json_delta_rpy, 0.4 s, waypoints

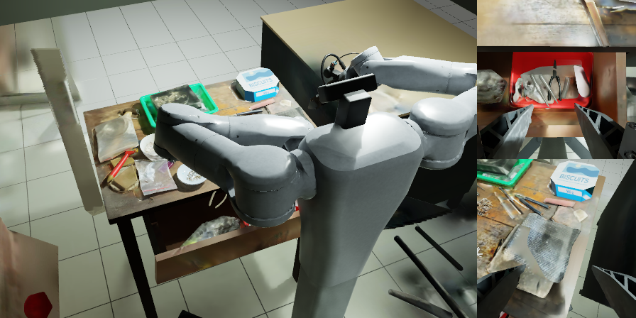R 468 -223 151, 58 21 -79, 34 -94 0, 78. L 281 -12 21, 26 0 -96, -1 -100 0, 49. Camera -481 446 984, 67 -27 -69, -38 -92 0

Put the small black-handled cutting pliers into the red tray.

{"right": {"position": {"x": 0.0, "y": 0.1, "z": 0.0}, "grip": 1.00}, "left": {"position": {"x": -0.8, "y": -0.6, "z": 12.5}, "rotation": {"roll": 0.0, "pitch": -0.2, "yaw": 0.0}}}
